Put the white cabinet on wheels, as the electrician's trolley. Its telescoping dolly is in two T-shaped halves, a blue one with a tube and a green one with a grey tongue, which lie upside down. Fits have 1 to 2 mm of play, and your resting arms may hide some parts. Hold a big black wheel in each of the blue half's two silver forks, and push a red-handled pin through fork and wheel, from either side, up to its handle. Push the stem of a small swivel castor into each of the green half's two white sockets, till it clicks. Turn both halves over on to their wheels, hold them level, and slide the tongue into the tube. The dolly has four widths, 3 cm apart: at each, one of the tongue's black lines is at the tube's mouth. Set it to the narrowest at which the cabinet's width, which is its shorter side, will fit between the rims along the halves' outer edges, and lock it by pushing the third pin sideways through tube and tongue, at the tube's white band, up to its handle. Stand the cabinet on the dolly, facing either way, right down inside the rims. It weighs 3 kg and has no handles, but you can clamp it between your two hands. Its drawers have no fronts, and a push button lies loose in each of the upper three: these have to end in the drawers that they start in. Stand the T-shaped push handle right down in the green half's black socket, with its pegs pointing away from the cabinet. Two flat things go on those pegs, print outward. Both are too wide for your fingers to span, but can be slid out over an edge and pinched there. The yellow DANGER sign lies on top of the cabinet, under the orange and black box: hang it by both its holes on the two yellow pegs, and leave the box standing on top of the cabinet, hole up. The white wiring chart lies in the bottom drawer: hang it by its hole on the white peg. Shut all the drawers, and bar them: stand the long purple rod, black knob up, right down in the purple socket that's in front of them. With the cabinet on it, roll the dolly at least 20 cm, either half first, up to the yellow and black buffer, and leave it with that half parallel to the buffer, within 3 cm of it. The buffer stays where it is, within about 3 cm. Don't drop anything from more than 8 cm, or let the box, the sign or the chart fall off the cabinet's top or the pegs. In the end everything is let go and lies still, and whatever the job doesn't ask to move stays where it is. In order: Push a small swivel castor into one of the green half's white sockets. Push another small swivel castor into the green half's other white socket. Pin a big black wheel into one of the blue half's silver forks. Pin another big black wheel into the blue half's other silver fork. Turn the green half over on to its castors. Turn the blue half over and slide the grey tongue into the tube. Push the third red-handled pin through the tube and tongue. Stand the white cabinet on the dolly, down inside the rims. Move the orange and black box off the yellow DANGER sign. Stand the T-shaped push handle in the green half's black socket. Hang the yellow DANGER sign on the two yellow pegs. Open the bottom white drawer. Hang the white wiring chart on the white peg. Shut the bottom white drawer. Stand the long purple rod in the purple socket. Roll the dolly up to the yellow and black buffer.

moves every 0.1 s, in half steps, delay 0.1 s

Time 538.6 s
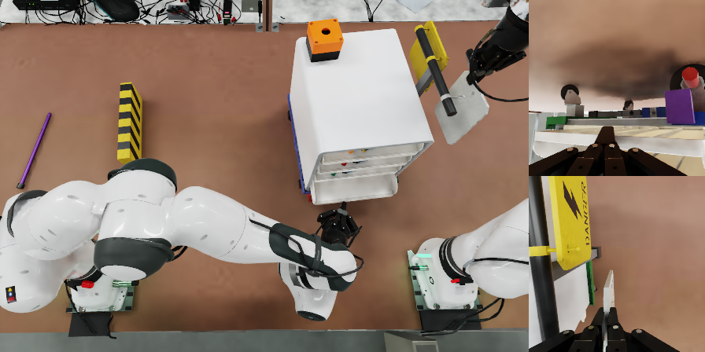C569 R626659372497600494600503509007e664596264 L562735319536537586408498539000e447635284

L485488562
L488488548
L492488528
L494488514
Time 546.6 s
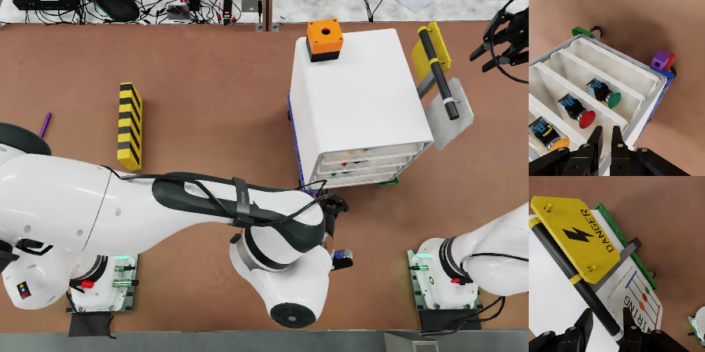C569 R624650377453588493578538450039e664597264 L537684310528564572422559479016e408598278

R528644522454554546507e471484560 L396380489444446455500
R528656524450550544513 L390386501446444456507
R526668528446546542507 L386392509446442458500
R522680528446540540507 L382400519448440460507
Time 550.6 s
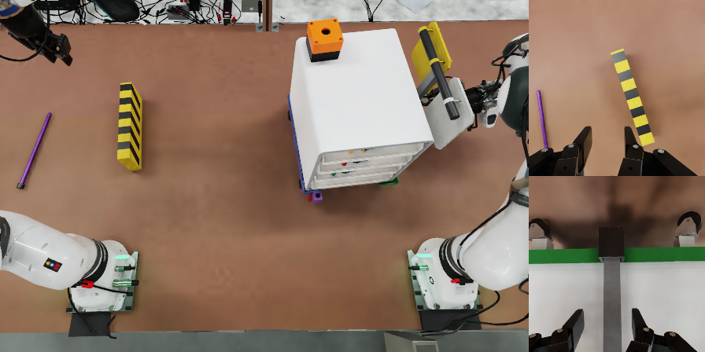C569 R617716383407534489512500401055e630609327 L368667394500600509598502480038e365592268

R502504502 L390596541516504498500
R502504502 L388598541516502498500
R502504502 L384602537516502500500
R502504502 L382606533516500500500
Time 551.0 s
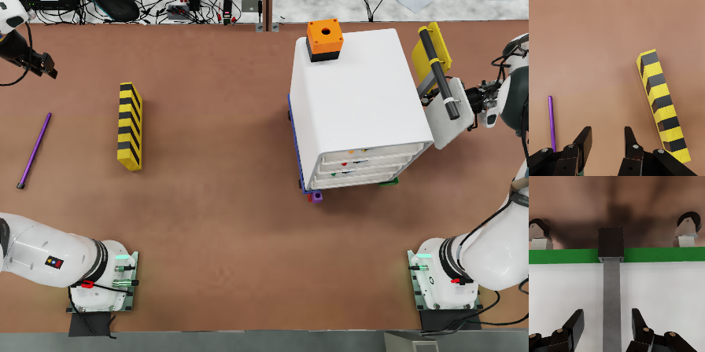C569 R617716383407534489512500401055e630609327 L348683396502599516598501482038e362593269

L384608525516500500500
L386610519516500498500
L386610509516498496500
L382610503516498498500
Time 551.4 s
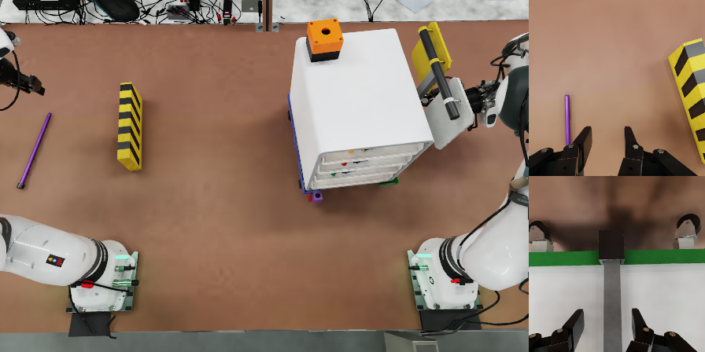C569 R617717384407535488512500401055e630610327 L328701395502597523599501484038e361593274

L380612493516496500500
R498496500 L380612489514496502500
R498496500 L384616481514496504500
R498496500 L386618479512496508500
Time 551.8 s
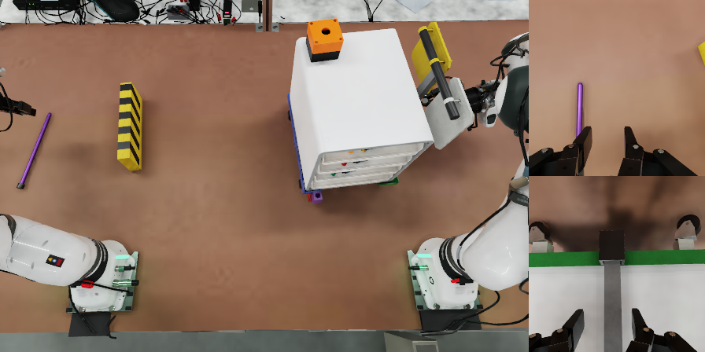C569 R617717384407535488512499401055e630610327 L311719387508595532599496488038e362593285

R498496500 L396618481510498512500
L404618483508498512500e501554654
L426600501506500512500e491554630
L446582522506500510500
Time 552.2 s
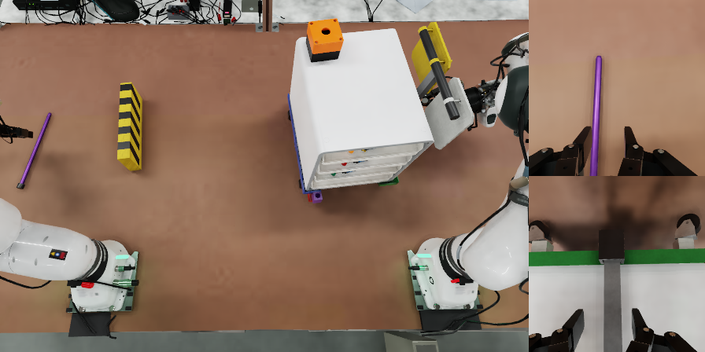C569 R617717384407534488513499401055e630610327 L299738377507593537600496491038e364597303

L466558538506502508500
L478540548506502508500
L484528550506504506500
L486522548506504506500
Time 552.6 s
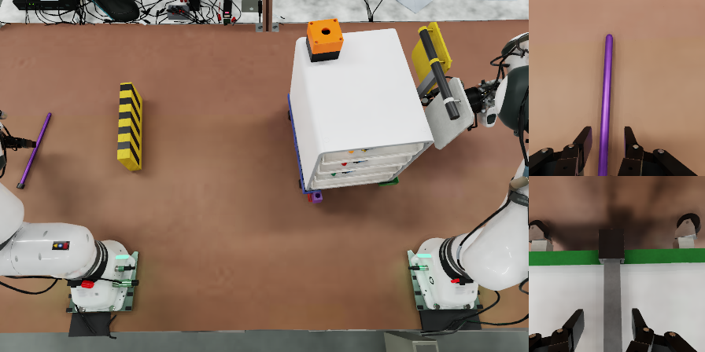C569 R617716384407534488513499401055e630610327 L296748375505593537600497493038e362602313

L484514544506504506500
L484506544506504506500
L486502544506504506500
L488500544506506506500
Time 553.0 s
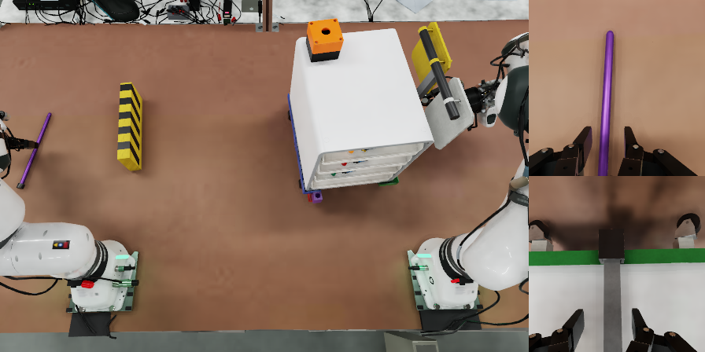C569 R617716384407534488513499401055e630610327 L295750376505593537600498493038e362604316

L488500544506506506500
L488500542506504506500
L490502536504504504500
L494504524
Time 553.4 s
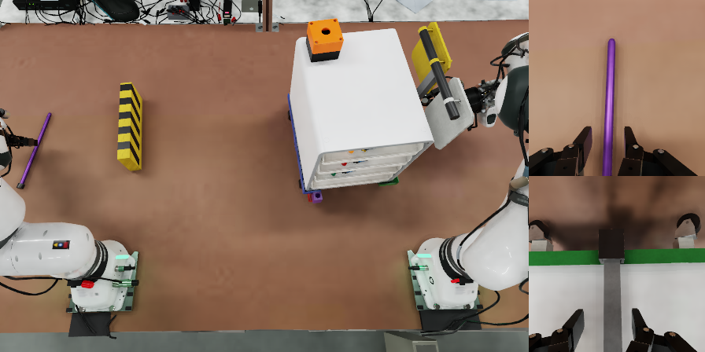C569 R617716384407534488513499401055e630610327 L295750379504592539600499492038e362604317

L496504512
L500502504
hold
L504496498
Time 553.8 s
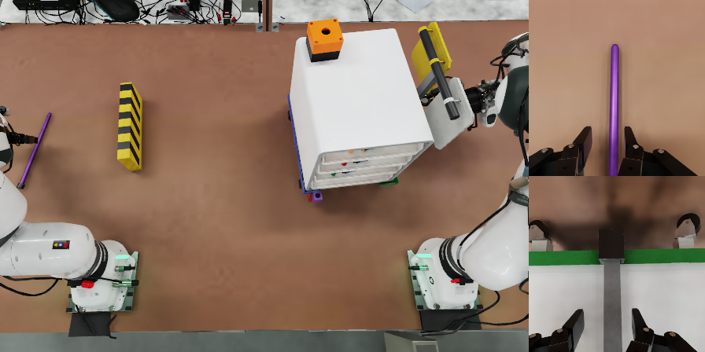C569 R617716384407534488513499401055e630610327 L293751381503592539600500490038e362606319

L504494498
L504494498
L504494496
L502494496
L502494496
L504494496
L506496498
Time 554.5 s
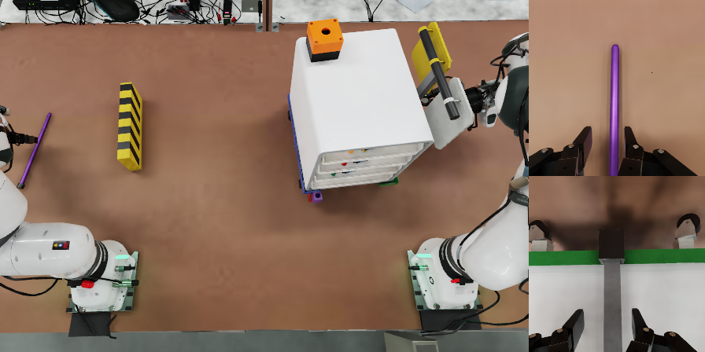C569 R617716384407534488513500401055e630610327 L293751381503592539600501490038e362606320

L506496498
L506496498
L506496498
L504496498
L504496498
L502496500
hold
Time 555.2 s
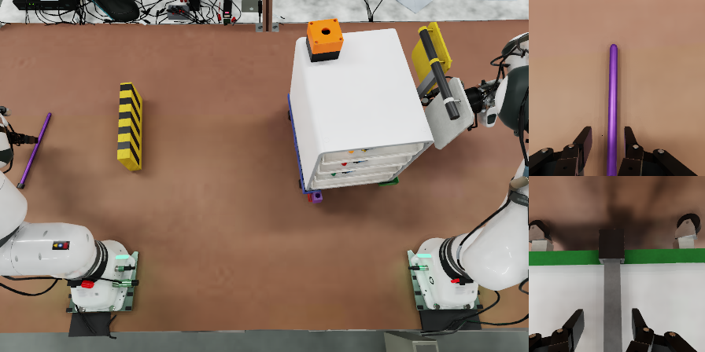C569 R617716384407534488513500401055e630610327 L294751381504592539600500490038e362606319

hold
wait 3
L500514508
L502524514
L504532518
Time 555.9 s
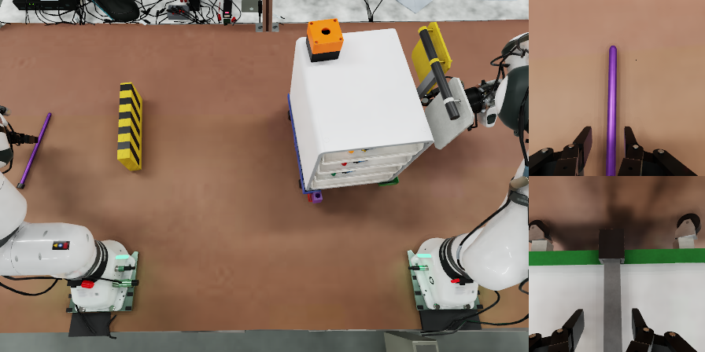C569 R617716384407534488513500401055e630610327 L294750381504592540600500491038e362606319

L502536522
L496540520
L488536516
L484538516
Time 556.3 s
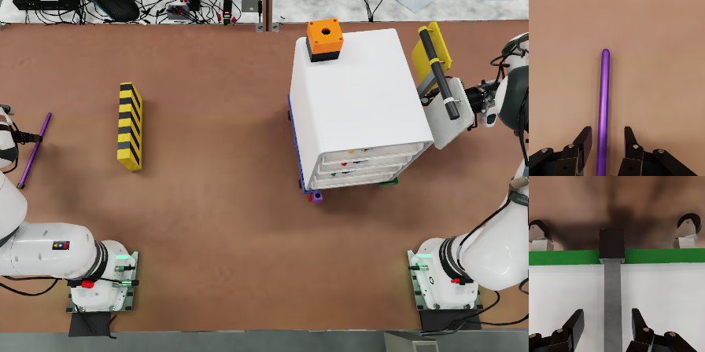C569 R617716384407534488512500401055e630610327 L297752383505591540600498491038e363606320

L482538518
L482540518
L482542518
L480538516
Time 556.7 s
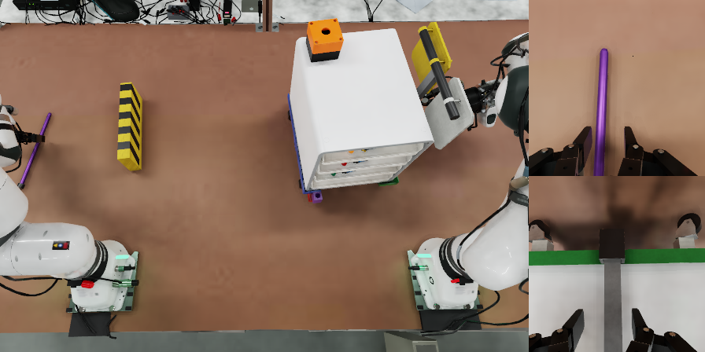C569 R617716384407534488512500401055e630610327 L298754384505591540600499491038e363608322

L480534514
L480528512
L480524510
L480524510
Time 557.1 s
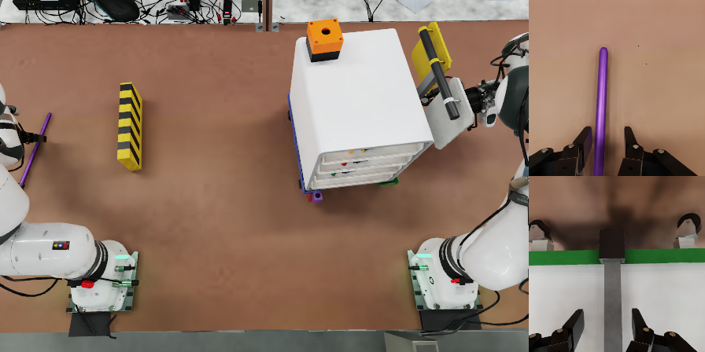C569 R617716384407534488512500401055e630610327 L298755385505592540600499491038e363609324

L482524510500502502462
L484522508500500502462
L488518506498500500463
L494510504498500500478
